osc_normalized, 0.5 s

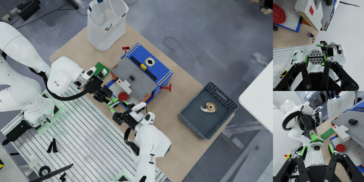R 337 -45 235, 1 97 -24, 87 -13 -48, 76. L 331 -14 232, 14 -90 -41, 44 -32 84, 56. Camera 255 -259 1183, 21 20 -96, 68 -73 0

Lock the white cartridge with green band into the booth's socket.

[-0.017, -0.205, -0.011, -0.186, -0.216, 0.205, -0.89, 0.197, 0.125, 0.124, 0.203, -0.094, -0.038, 0.60]
